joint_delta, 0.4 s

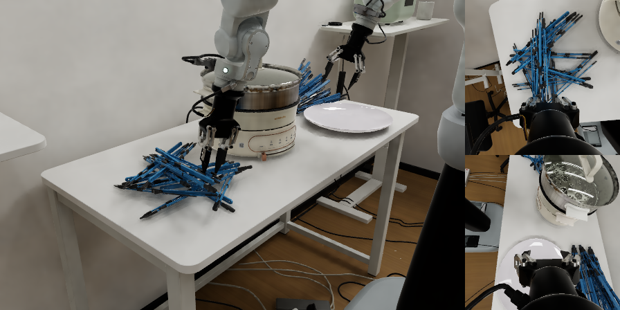R joints 49 29 -107 96 38 -13 -39, 493 -266 156, 20 32 -93, 98 -3 20, 88. L joints -55 -63 139 -97 -145 21 -21, 457 356 82, 10 20 -97, -21 -95 -22, 31. Camera -132 948 483, 61 -69 -40, -75 -66 0

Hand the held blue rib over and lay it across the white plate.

R500500500500500500500501 L500504500501501500501501
